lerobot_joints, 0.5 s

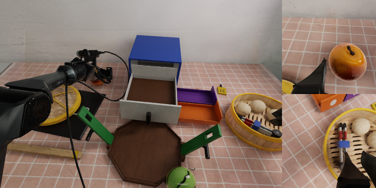R joints -33 98 -64 36 56 -105, 348 -396 108, 39 31 -87, 77 -62 13, 27. L joints -10 138 -111 27 20 -33, 640 222 61, 76 3 -65, 3 -100 -1, 99. Camera 15 33 510, 74 -1 -67, -1 -100 1
{"right_j1.pos": -32.7, "right_j2.pos": 97.8, "right_j3.pos": -64.4, "right_j4.pos": 35.8, "right_j5.pos": 56.3, "right_j6.pos": -105.2, "right_grip.pos": 27, "left_j1.pos": -9.6, "left_j2.pos": 138.0, "left_j3.pos": -111.1, "left_j4.pos": 26.5, "left_j5.pos": 19.6, "left_j6.pos": -32.7, "left_grip.pos": 99}

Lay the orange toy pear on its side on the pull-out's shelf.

{"right_j1.pos": -32.7, "right_j2.pos": 97.8, "right_j3.pos": -64.4, "right_j4.pos": 35.8, "right_j5.pos": 56.3, "right_j6.pos": -105.2, "right_grip.pos": 27, "left_j1.pos": -8.9, "left_j2.pos": 144.0, "left_j3.pos": -117.2, "left_j4.pos": 25.8, "left_j5.pos": 19.6, "left_j6.pos": -31.6, "left_grip.pos": 99}
